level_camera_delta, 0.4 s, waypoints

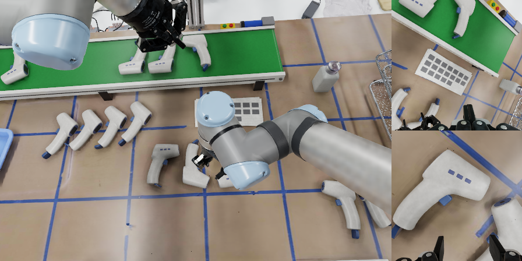R 14 744 235, 0 100 -1, -76 0 -65, 57. L -58 428 400, 41 89 21, 76 -45 47, 1. Camera 815, -5 91 40, 100 5 0

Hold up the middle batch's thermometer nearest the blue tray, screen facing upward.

R418509493500409500499 L500500500500500500499
